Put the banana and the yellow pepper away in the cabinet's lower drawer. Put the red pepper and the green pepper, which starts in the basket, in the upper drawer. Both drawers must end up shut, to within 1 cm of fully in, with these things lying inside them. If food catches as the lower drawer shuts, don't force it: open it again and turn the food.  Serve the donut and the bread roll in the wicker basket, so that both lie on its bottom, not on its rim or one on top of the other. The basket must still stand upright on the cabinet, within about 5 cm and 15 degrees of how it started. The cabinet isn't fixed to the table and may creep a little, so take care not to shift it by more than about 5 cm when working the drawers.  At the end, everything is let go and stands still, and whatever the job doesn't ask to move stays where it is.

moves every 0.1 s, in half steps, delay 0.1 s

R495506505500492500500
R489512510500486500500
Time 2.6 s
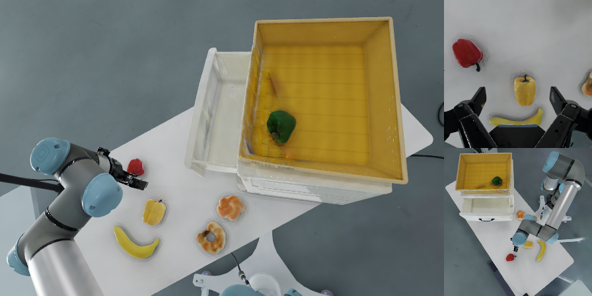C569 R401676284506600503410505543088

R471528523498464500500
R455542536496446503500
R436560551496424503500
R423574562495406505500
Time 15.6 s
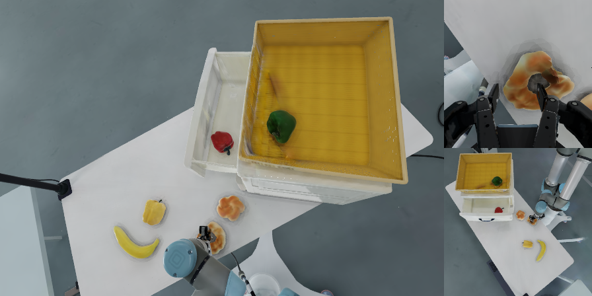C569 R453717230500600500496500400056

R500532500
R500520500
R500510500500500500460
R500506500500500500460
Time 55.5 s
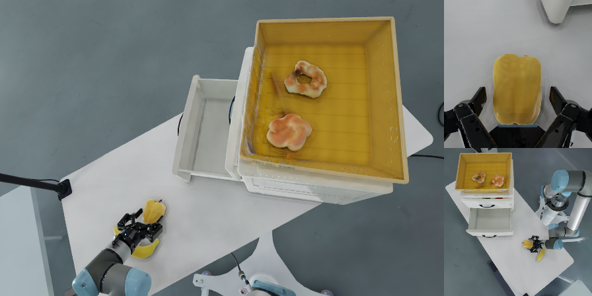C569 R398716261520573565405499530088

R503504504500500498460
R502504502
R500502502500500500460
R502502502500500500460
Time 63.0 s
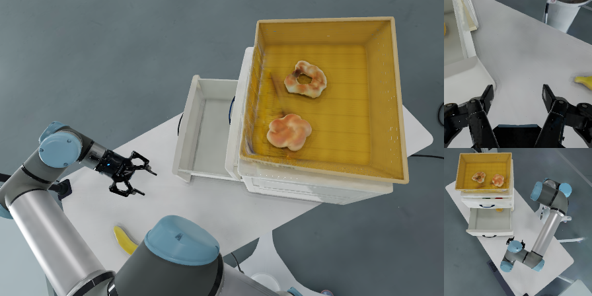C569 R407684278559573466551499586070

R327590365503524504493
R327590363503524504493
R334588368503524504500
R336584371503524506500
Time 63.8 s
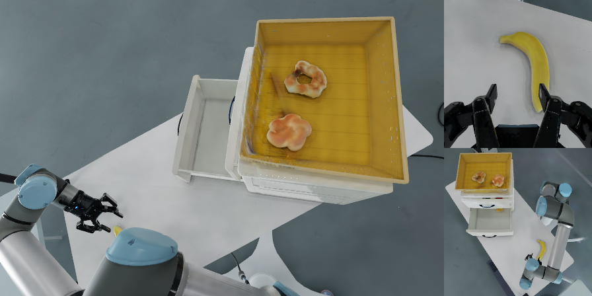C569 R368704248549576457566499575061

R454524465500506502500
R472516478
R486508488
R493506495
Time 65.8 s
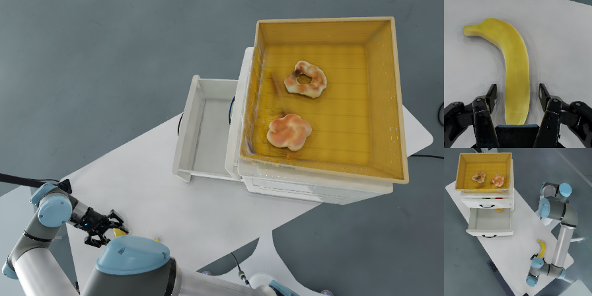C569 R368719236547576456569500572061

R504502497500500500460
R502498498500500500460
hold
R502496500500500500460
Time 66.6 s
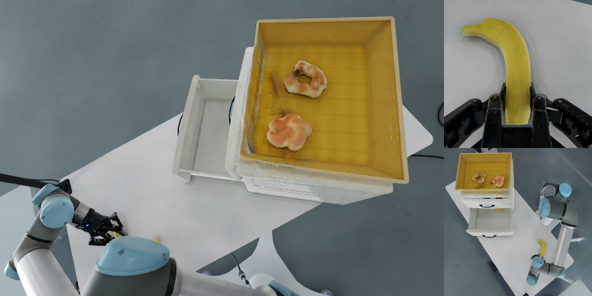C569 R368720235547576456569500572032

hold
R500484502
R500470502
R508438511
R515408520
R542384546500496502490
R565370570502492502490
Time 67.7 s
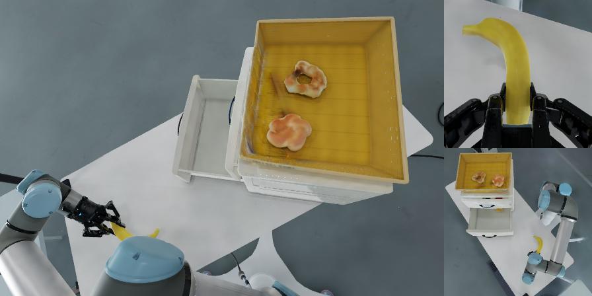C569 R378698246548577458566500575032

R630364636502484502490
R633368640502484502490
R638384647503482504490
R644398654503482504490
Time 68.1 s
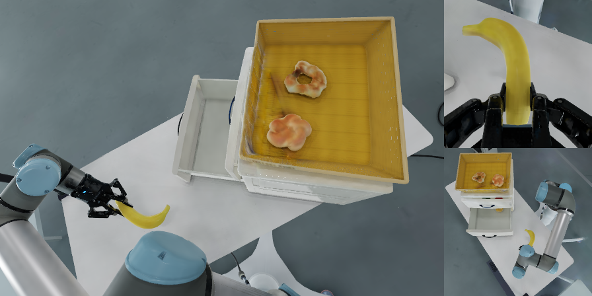C569 R393682262550578462561500580032

R649424662506480509490
R652446667506478513490
R654476671509476519490
R655498673510476521490
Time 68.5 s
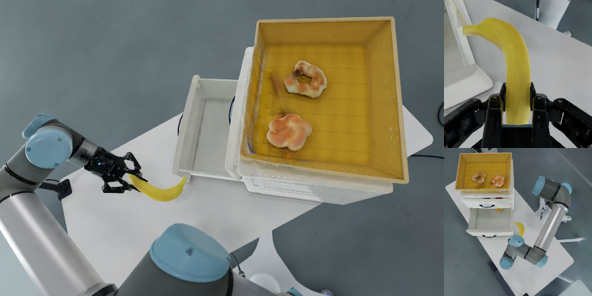C569 R410673281550580467554501584032

R653518673512476522490
R655534673512476520490
R653542671512476520490
R654546671512476520490
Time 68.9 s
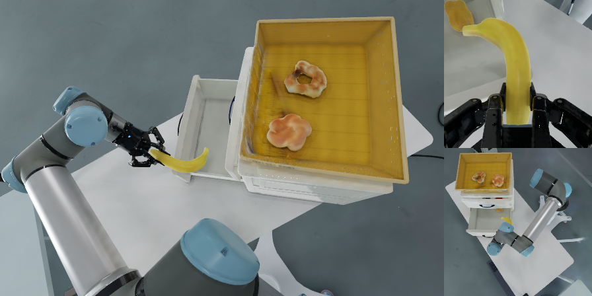C569 R428674301545586476545501589032

R658554666512476522490
R661560662512476522490
R667574648506476509490
R674580639501474496490
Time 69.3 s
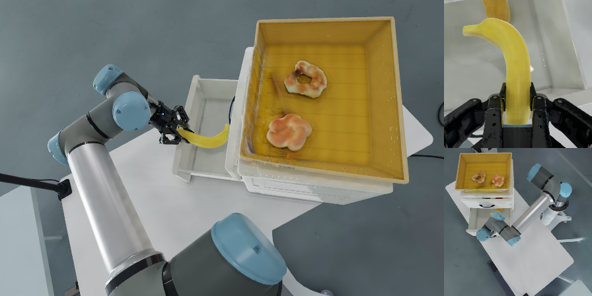C569 R446680321539591484536501593032

R680592620496474478490
R686602603492474463490
R680608581491476459490
R672614560489480457490
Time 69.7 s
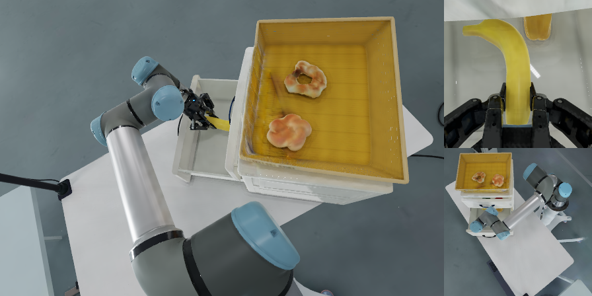C569 R466690336546588488525500597032

R648614538490486467490
R629614519494490479490
R602602505496494487490
R581588499497498494490
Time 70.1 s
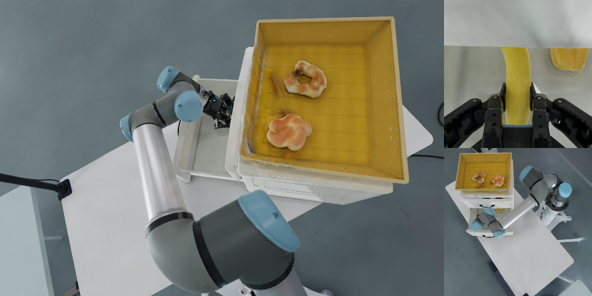C569 R484703342559580489519500598032

R562570494
R548554494
R534538494
R522524496
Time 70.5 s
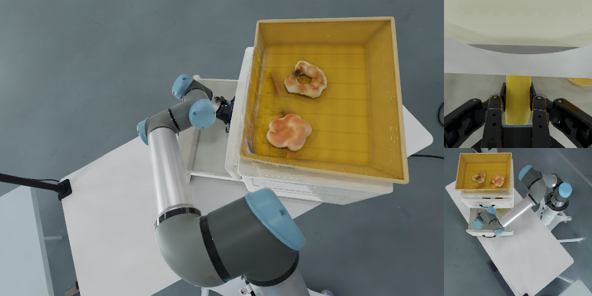C569 R492712341560579489518500598032

R514516498500500498520
R510510500500500498520
R508506501500500498520
R506504501500500498520
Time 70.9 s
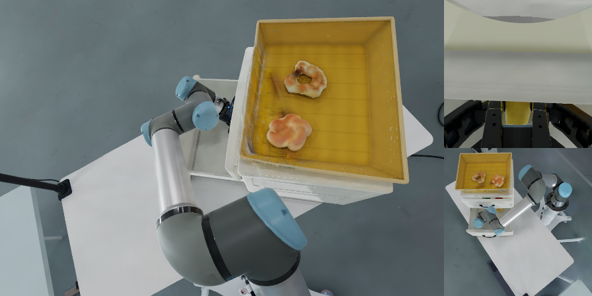C569 R493714341560579489518500598035

R506504499500500500513
R506504499
R504504499
R504502499
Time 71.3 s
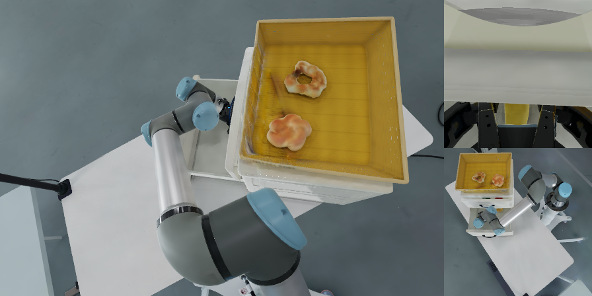C569 R494714341560579489518500598051

R504500499
R504500499
R504500501
R504500501
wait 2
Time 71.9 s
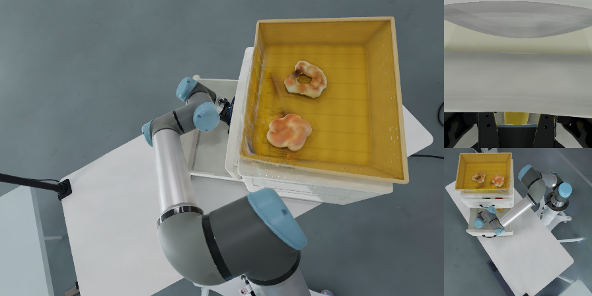C569 R494715341560579489518500598051

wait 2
R492488501
R484478503
R461448507
R439422508
R411394503493488495500
R394374496484478490500
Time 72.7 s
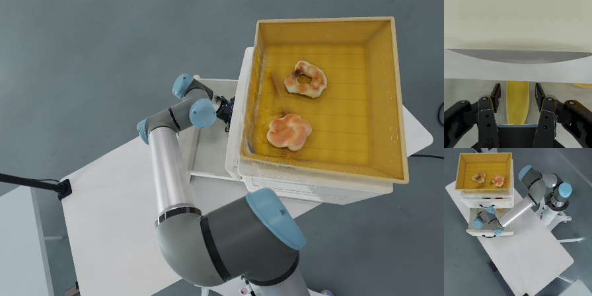C569 R491710342560579489518500598051

R375360479471460483500
R364348464458444477500
R354346454449432472500
R349344446442424469500
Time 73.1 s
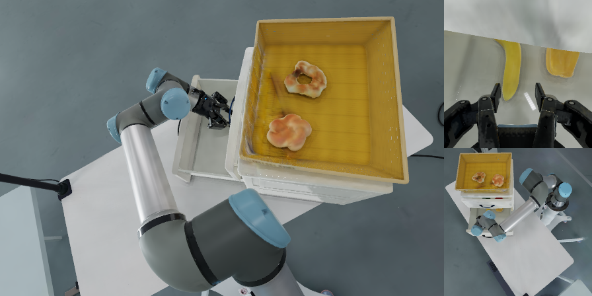C569 R477694340566574489504510599051

R345358449440418468494
R344374453437416466494
R346404463436414466490
R347432473436414466490
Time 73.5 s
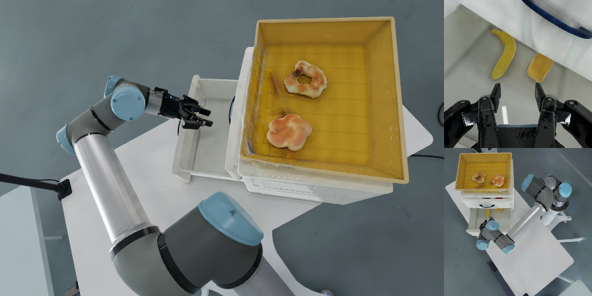C569 R459677334578563497476535590048

R347470485435414464492
R347500495435414464492
R349542509435414464486
R349574519435414464487
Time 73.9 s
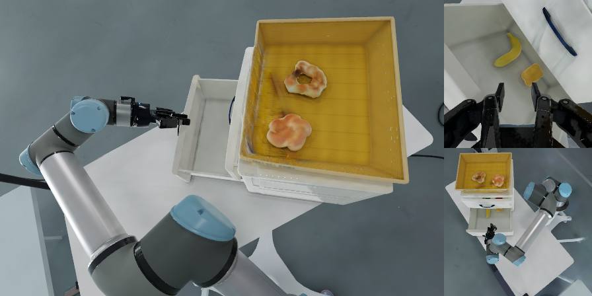C569 R441671332585552510454561564039

R363602529439420466490
R376622537444426469491
R409620538453440473500
R439612537462452478500
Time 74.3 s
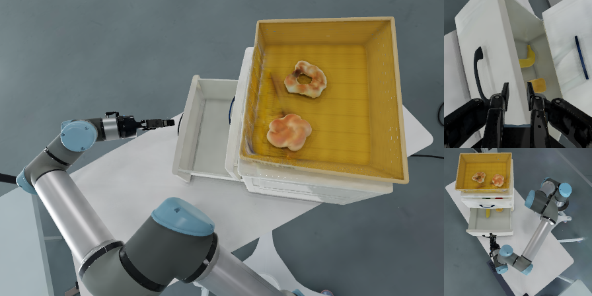C569 R425681335585545527448580529028

R482594536475468486500
R514578534484480490500
R534560531491488495500
R547548527495494497500
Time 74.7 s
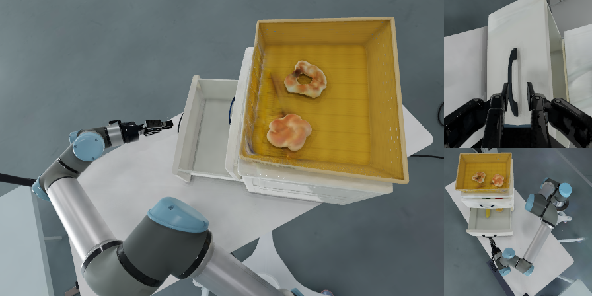C569 R420693340583544535450586511028

R546536523
R541524517
R528514511500500500472
R519508507500500500472
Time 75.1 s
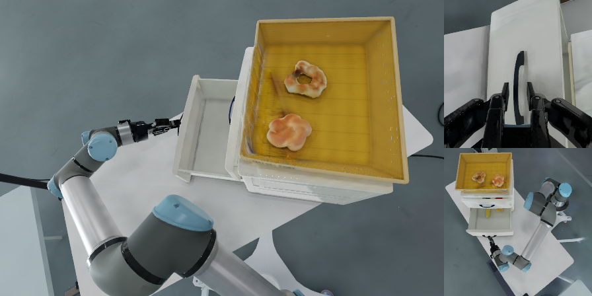C569 R426698343583543536451587509028

R511504504500500500472
R504502501
R502500502500500500488
R500498502500500500491
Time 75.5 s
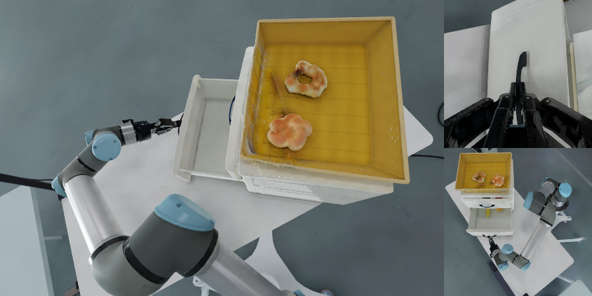C569 R427699343583543535451587509009

R500498502502500500491
R500498500502500500491
R516498497
R530498495
R571496488
R607494482
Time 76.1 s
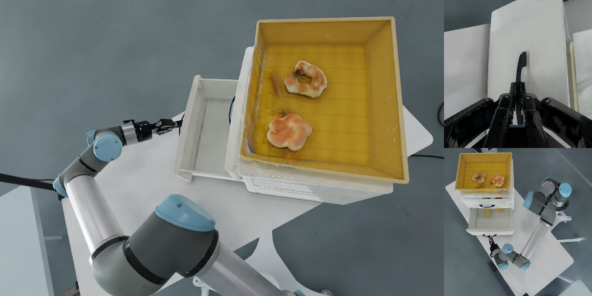C569 R429700343583543535451587509009

R638494475
R659494471
R671494469
R679494466
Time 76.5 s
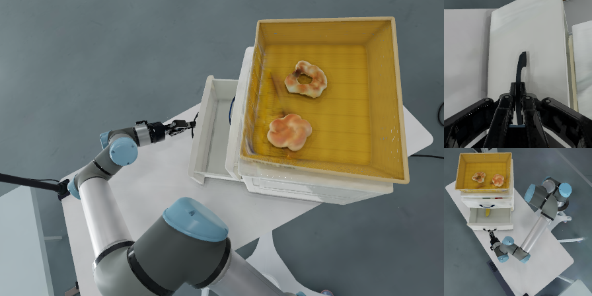C569 R443699341583543535451587509009

R675494467
R671494467
R645496471
R622496477
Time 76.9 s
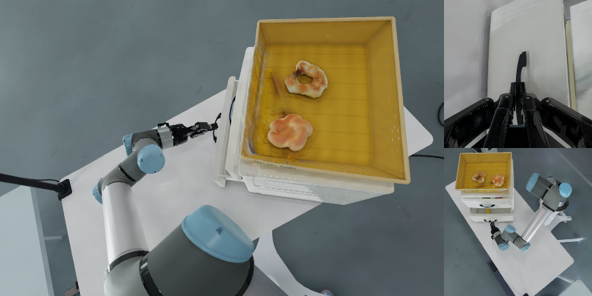C569 R464699337583543535451587509009

R596496482
R577494485
R561496490
R551494491
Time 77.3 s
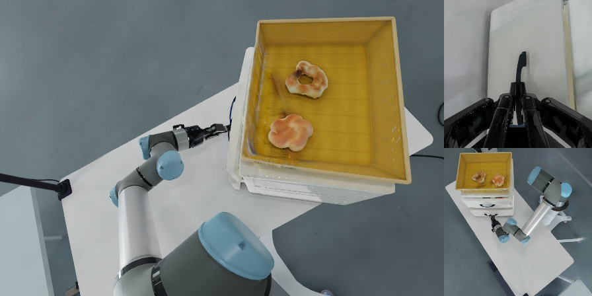C569 R477699334583543535451587509009

R536496494
R524494496
R512494498
R506494499
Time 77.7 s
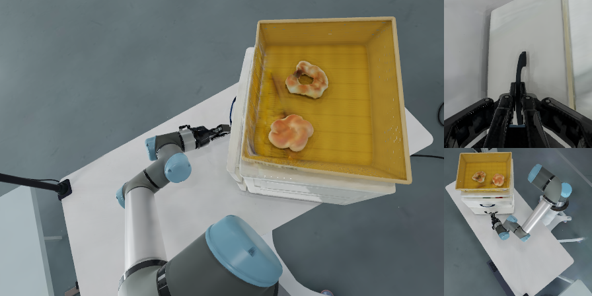C569 R482699333583543535451587509009

R504496501
R502496502
R502496502
R500494502
R500494502
R500494502
R500496500
R500496500
R500496500
R500496500
R500496500500498500519
R500496500500498500519
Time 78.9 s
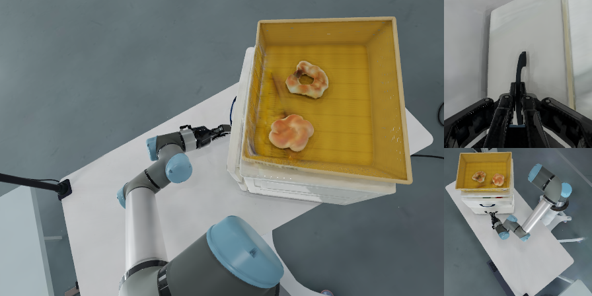C569 R482699333583543535451587509009

R500496500500498500519
R500498502500500500519
R487496494498500500508
R476490488
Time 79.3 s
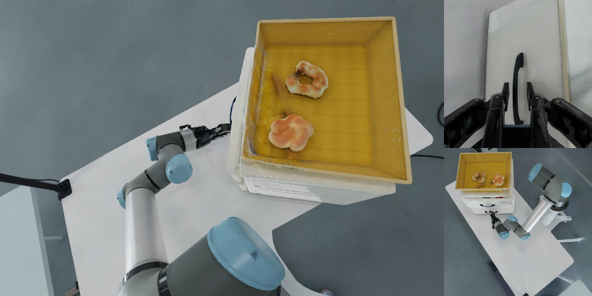C569 R482698334583543536451587509028

R458478481498500500507
R443468475500500500507
R436460472500500500526
R433454473500500500526
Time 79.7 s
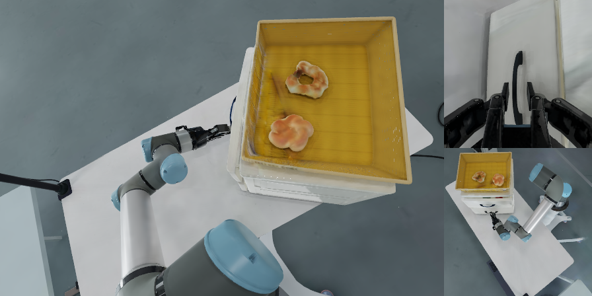C569 R479696332583543536451587509031

R435450472500500500539
R435448472500500500537
R443452475500502500537
R447458476500502500533
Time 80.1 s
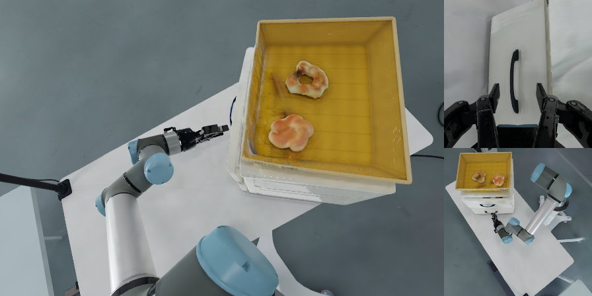C569 R471690329583543536451587509062

R461468482500502500518
R469476487498500500515
R480486491
R487492494
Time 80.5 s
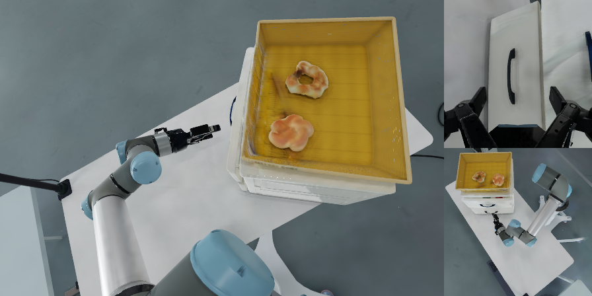C569 R466685327583543536451587509087

R491496495
R493500497
R495502497
R496502499
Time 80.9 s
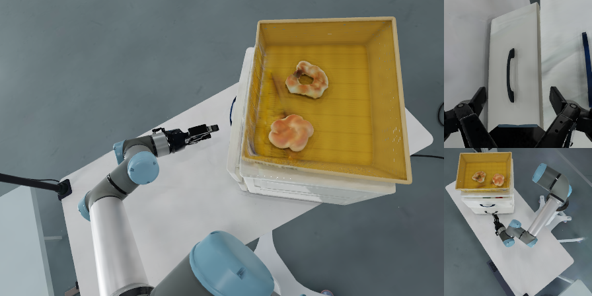C569 R465684326583543536451587509088

R498502498
R498502498
R498502498
R498502498
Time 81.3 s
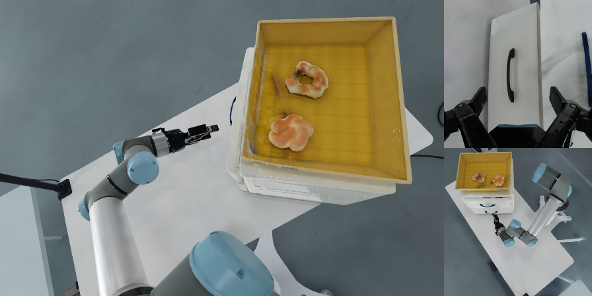C569 R465684326583543536451587509088

R498504498
R498504498
R498502498
hold
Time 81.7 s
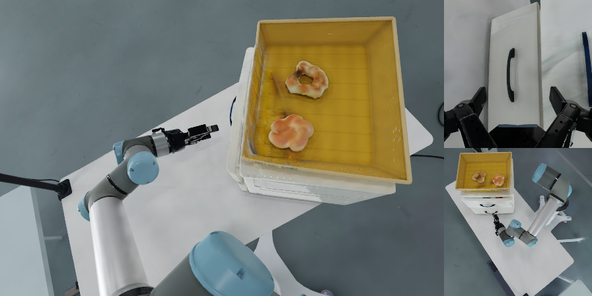C569 R465684326583543536451587509088

hold
hold
hold
hold
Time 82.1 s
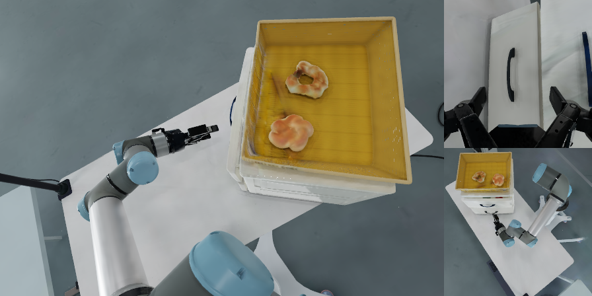C569 R465684326583543536451587508088

done
